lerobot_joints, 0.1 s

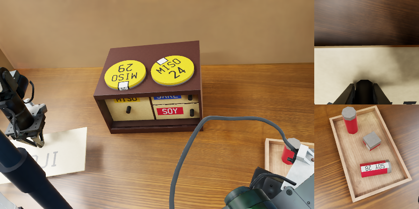R joints -56 24 43 -70 -22 -24, 132 -329 203, 63 -29 -72, -41 -91 0, 95. L joints 20 102 73 -64 -2 6, 289 358 85, -5 0 -100, 26 -96 -1, 16. Camera -116 -201 700, 66 24 -71, 18 -97 -16
{"right_j1.pos": -56.2, "right_j2.pos": 23.8, "right_j3.pos": 43.4, "right_j4.pos": -69.9, "right_j5.pos": -21.9, "right_j6.pos": -24.2, "right_grip.pos": 100, "left_j1.pos": 20.3, "left_j2.pos": 101.8, "left_j3.pos": 73.5, "left_j4.pos": -64.5, "left_j5.pos": -1.5, "left_j6.pos": 6.0, "left_grip.pos": 17}

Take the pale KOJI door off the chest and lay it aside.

{"right_j1.pos": -56.2, "right_j2.pos": 23.8, "right_j3.pos": 43.4, "right_j4.pos": -69.9, "right_j5.pos": -21.9, "right_j6.pos": -24.2, "right_grip.pos": 100, "left_j1.pos": 24.5, "left_j2.pos": 112.3, "left_j3.pos": 84.0, "left_j4.pos": -68.9, "left_j5.pos": -1.6, "left_j6.pos": 10.1, "left_grip.pos": 0}
